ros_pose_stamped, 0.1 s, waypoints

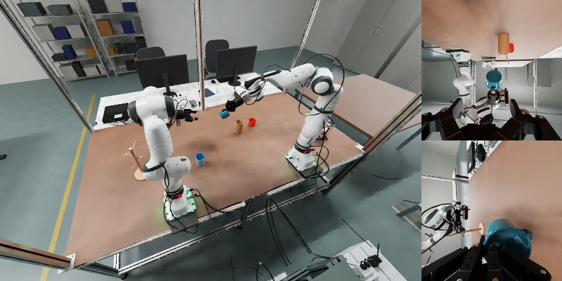R 441 -12 332, 14 84 -53, -3 -53 -85, 8. L 467 210 324, -17 -97 -19, 98 -18 1, 89. Camera -558 478 1093, 66 -25 -71, -35 -94 0
right_pose: {position: {x: 0.4411, y: -0.0121, z: 0.3318}, orientation: {x: -0.873, y: 0.049, z: -0.053, w: 0.483}}
right_gripper: {position: 0.0077}
left_pose: {position: {x: 0.4667, y: 0.2096, z: 0.3242}, orientation: {x: 0.595, y: 0.492, z: -0.484, w: 0.412}}
left_gripper: {position: 0.0889}

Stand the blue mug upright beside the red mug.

right_pose: {position: {x: 0.4269, y: -0.0872, z: 0.3136}, orientation: {x: -0.932, y: 0.033, z: -0.036, w: 0.358}}
right_gripper: {position: 0.0004}
left_pose: {position: {x: 0.4631, y: 0.2115, z: 0.3246}, orientation: {x: 0.600, y: 0.495, z: -0.486, w: 0.400}}
left_gripper: {position: 0.0891}
